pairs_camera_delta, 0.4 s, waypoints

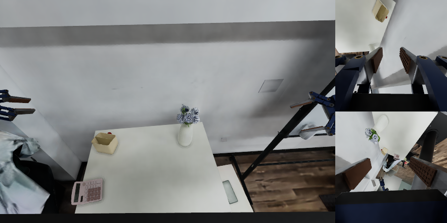R 418 25 520, -77 31 56, 18 94 -28, 75. L -479 -19 545, 40 1 92, -52 -82 23, 36. Base. Camera 963, 0 -69 -73

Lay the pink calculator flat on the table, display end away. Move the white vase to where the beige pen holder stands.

R: position x=-20 y=+6 z=+43 rotation rx=-7.9 ry=-7.8 rz=+11.0 | L: position x=+3 y=+32 z=+35 rotation rx=-13.1 ry=+4.6 rz=-23.1 grip=+1 | base forward=+0 left=+0 turn_left=+0.0
